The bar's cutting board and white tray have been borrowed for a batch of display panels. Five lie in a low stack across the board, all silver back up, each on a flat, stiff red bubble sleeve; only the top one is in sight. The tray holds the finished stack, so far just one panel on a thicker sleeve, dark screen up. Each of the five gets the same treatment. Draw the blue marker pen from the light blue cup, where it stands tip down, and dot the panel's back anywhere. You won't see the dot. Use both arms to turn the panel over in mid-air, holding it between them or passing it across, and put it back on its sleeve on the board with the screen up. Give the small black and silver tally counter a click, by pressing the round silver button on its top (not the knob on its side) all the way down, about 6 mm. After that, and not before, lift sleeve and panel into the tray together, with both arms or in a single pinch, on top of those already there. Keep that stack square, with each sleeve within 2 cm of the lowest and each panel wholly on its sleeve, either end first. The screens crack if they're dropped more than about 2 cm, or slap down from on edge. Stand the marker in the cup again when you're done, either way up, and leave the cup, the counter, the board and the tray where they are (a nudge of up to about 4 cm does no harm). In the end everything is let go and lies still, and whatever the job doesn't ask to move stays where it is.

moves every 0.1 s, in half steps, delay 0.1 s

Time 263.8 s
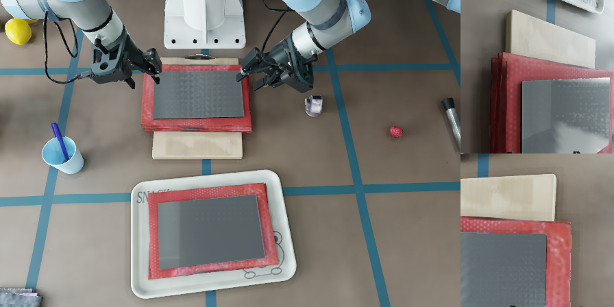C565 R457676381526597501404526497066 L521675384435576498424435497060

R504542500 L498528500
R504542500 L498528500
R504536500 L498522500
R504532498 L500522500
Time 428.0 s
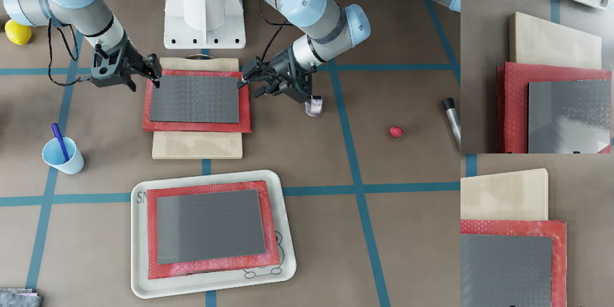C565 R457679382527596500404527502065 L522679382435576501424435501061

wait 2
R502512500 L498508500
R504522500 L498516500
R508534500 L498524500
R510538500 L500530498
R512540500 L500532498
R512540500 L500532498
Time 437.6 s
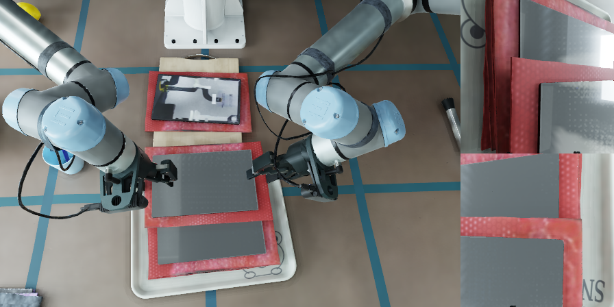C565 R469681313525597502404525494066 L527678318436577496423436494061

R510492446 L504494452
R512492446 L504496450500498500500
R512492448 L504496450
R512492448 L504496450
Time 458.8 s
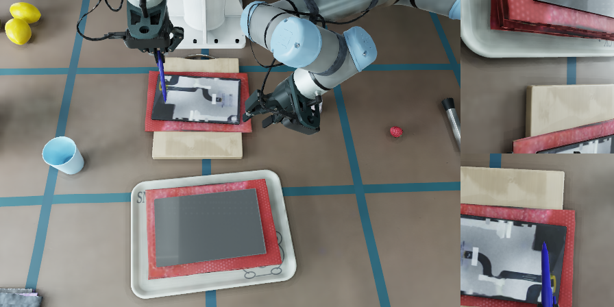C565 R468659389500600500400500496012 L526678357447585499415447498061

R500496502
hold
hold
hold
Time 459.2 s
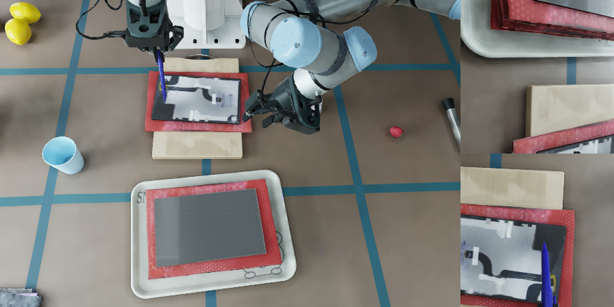C565 R468658389500600500400500496012 L526678357447585499415447498061

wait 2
R487500483500498502490
R444498442502498506490
R384492384506496510490
R312480327512496512490
R334482350510498510490
R292464330514500507490
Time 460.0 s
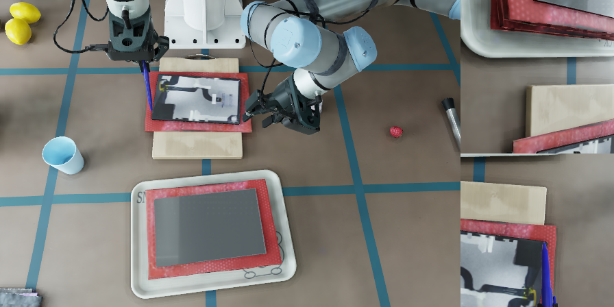C565 R453657375496600503400497494012 L526678357447585499415447498061

R343470376510500504490
R309452363512502500490
R289438362512504494490
R328448389510504494490
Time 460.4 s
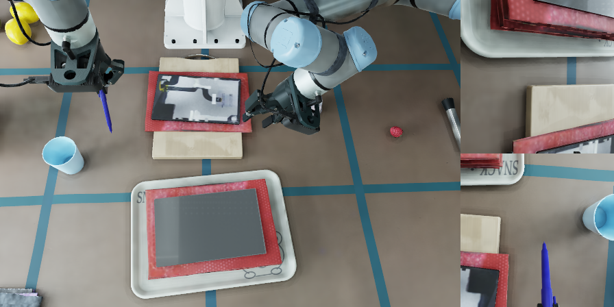C565 R432652358495600507400495494012 L526678357447585499415447498061

R330442400508504490490
R365452425506504492490
R404466448504502494490
R437478470
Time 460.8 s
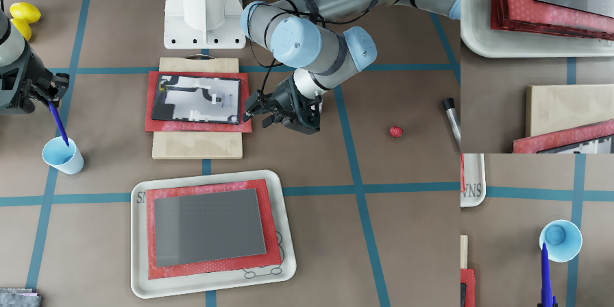C565 R413646346499599511400499495012 L526678357447585499415447498061

R465490485
R480496491
R488498496
R492500498
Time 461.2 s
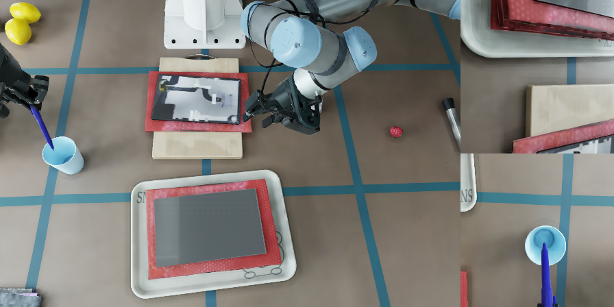C565 R409644345500599511400500495012 L526678357447585499415447498061

R496500498
hold
hold
hold
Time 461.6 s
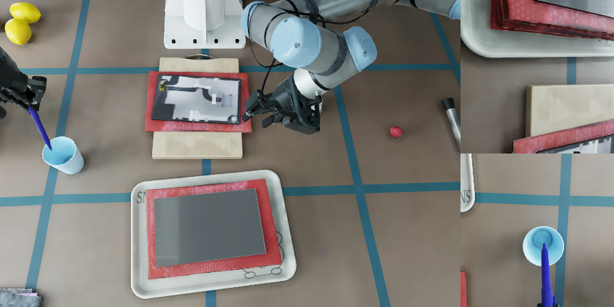C565 R409644344499599512400500496012 L526678357447585499415447498061

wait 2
R502512502 L498500510
R500522502 L497502520
R500532502 L497502528500500498500
R500542504 L497504536
R500546504 L497504538500502496500
R500548504 L496504540
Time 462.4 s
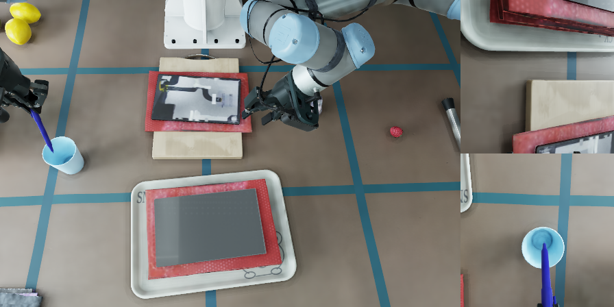C565 R409648344499599511400500496012 L526678360448585499415448498061

R500548502 L496504540
R500548502 L496504540
R500548502 L496504540498502498500
R500548502 L496504540
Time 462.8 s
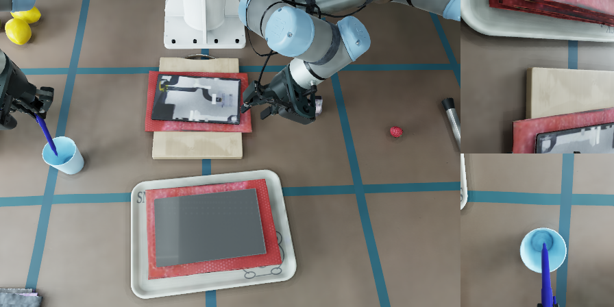C565 R409653344499599511400500496012 L525678365449586499414449499061

R500548502 L496504540500502496500
R500548502 L496504540
R500548502 L496504540
R500548502 L496504540
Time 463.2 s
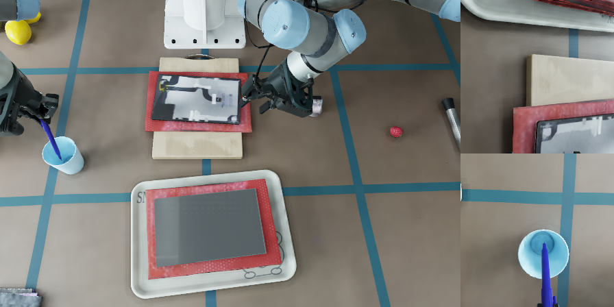C565 R408659344499599511400500496012 L525679369450587500413450499061

R502548502 L496504540500502496500
R502548502 L496504540
R502548502 L496504540
R500548502 L496504540
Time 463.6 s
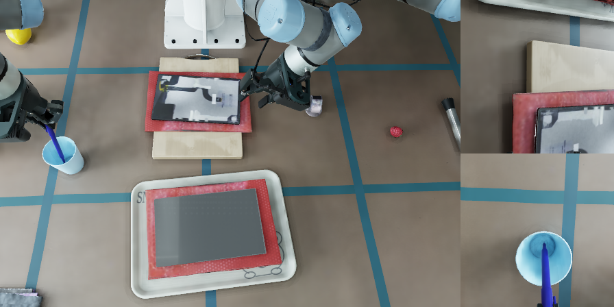C565 R409664344499599511400500496012 L524679374451587500413451500061

R500544502 L496504540500502498500
R500538502 L496504540
R500532502 L496504540500502496500
R500528502 L496504540
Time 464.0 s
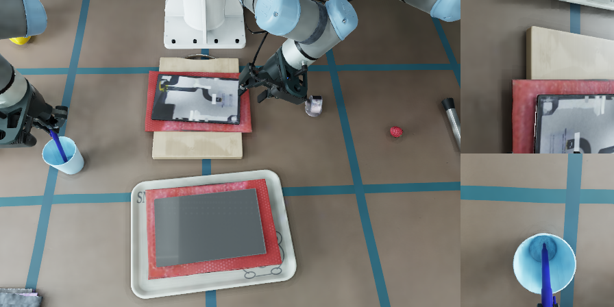C565 R408669344499599511400500496012 L524680378452588500412452500061

R500522502500500500540 L496504540
R502516502500500500540 L496504540
R502510504500500500540 L496504540500502498500
R502508504500500500540 L496504540
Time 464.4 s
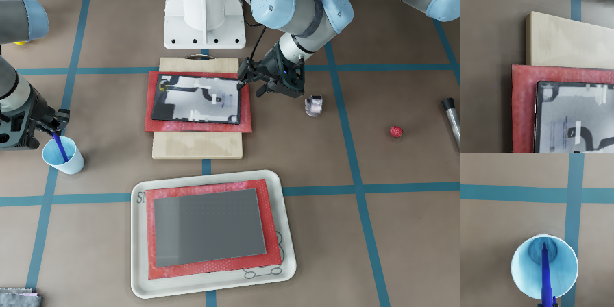C565 R408672344499599511400500496020 L523680383453588501412453501061

R500504504500500500540 L496504540500502496500
R500504502500500500540 L496504540
R500492502500500500529 L496504540
R500480502500500500529 L496504540
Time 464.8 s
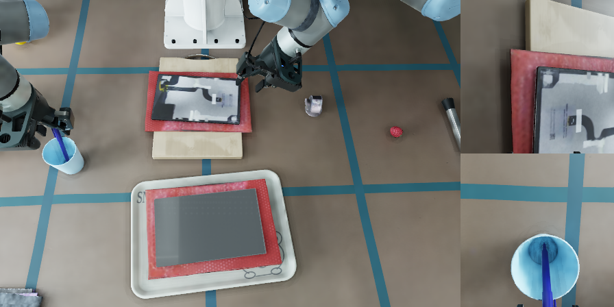C565 R409672344499599511400500496058 L523681388454589501411454501061

R500468500502500500523 L496504540500502498500
R500460500500500500509 L496504540
R500454498 L496504540500502496500
R502452498 L496504540
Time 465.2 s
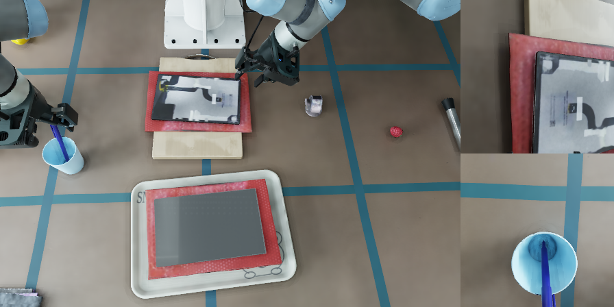C565 R408669345499599512400500496080 L522682392455589501411455502061

R502450498 L496504540
R502452498 L496502540
R500460496 L497502530
R500462496 L497502528500502498500
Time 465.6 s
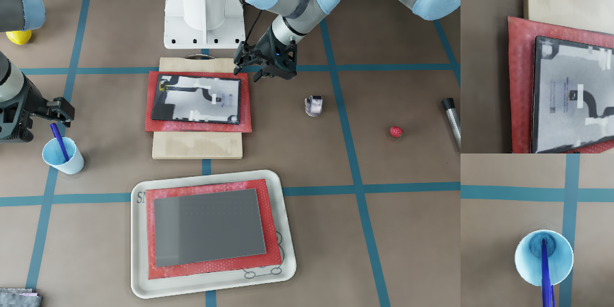C565 R409664345499599512400500496080 L522682397456590502410456502061

R500464496 L497502526
R500466498 L497502526
R500468498 L497502526
R500470498 L499502524
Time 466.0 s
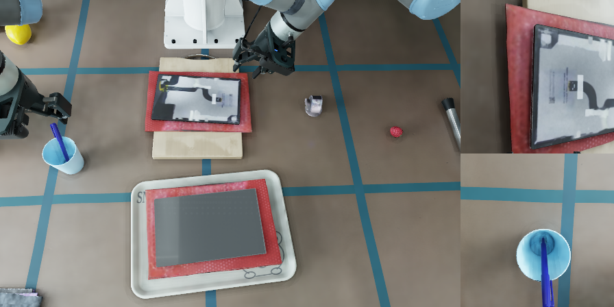C565 R408660345499599512400500496080 L522682400456590502410456503061

R502470498 L499502522500502498500
R502472498 L499502520
R502474498 L499502518
R500476498 L499500518
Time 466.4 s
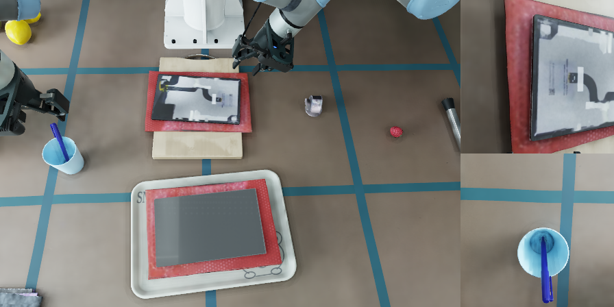C565 R409657345499599512400500496080 L521683402457590502410457503061

R500478498 L499500516
R500478498 L499500516
R500480498 L499500514
R500482496 L500500512
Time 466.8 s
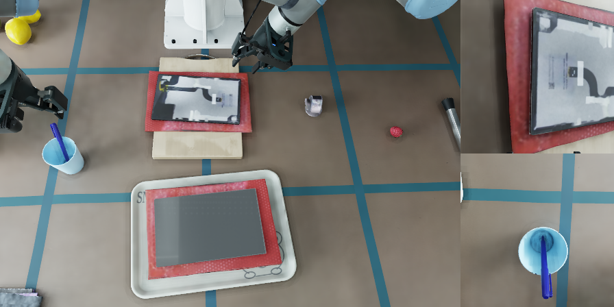C565 R408655345499599512400500496080 L521683404457590502410457504061

R500484496 L500500510
R500486496 L500500508
R502486498 L500500504
R502486498
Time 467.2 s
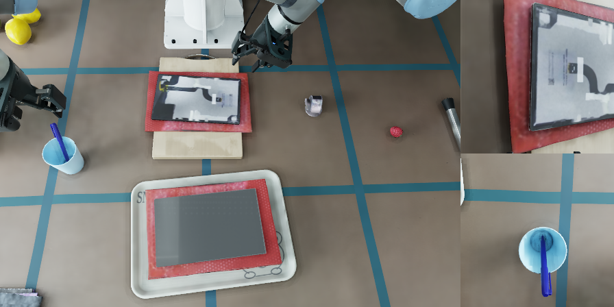C565 R408654345499599512400500496080 L521683405457590502410457504061

R502486498
R500486498
R500486498
R500486498
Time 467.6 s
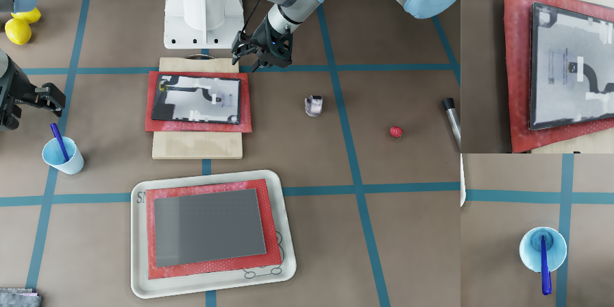C565 R408653345499599512400500496080 L521683405457590502410457504061

R500486498
R500486498
R500486498
R500488498
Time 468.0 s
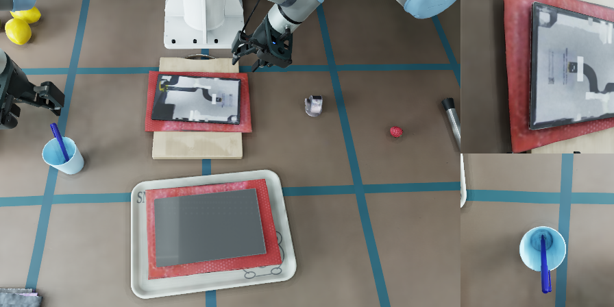C565 R408652345499599512400500496080 L521683405457590502410457504061

R502490498
R502492498
R502492498
R500494498
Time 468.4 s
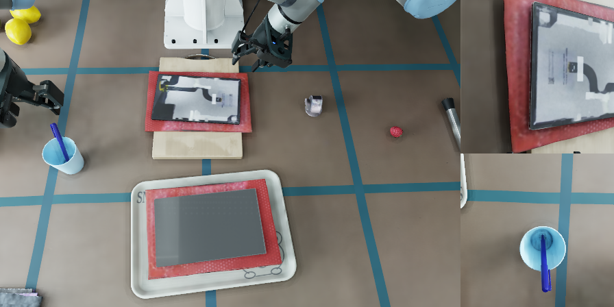C565 R409651345499599512400500496080 L521683405457590502410457504061

R500496498
hold
hold
hold
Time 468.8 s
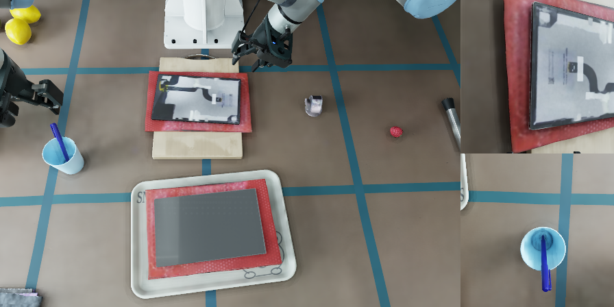C565 R409651345499599511400500496080 L521683405457590502410457504061

hold
R512510504
R543538516498500500500
R593574538494500500500
R648616568488500498500
R700646604484504493500
R669620592486504493500
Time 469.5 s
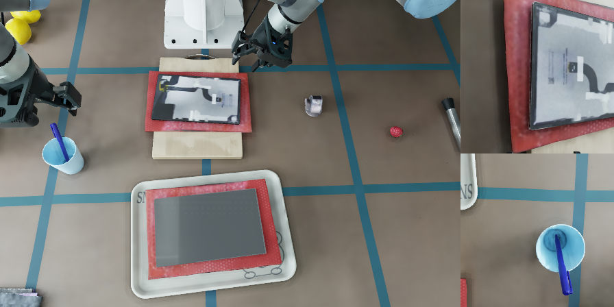C565 R421660349500600508400500496080 L521683405457590502410457504061

R695628623486506487500
R709624650487510481500
R667596626491508484500
R675592645493512478500
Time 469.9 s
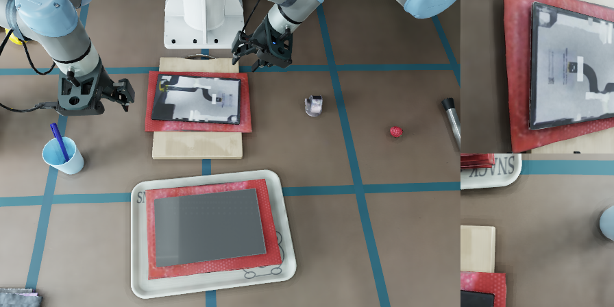C565 R444675364505600502400505499080 L521683405457590502410457504061

R659578644495512478500
R633562627499510480500
R595544594499508486500
R558526560500506490500
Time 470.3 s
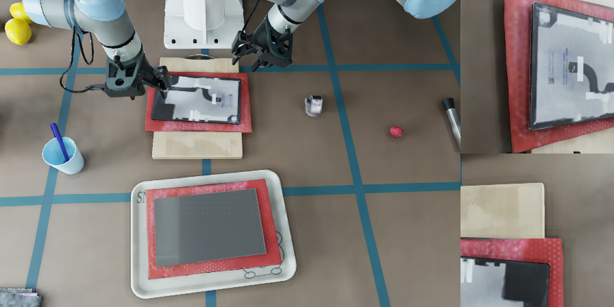C565 R462683379514599500401514503080 L521683405457590502410457504061

R531514535500504494500
R515508519
R508506510
R504504506
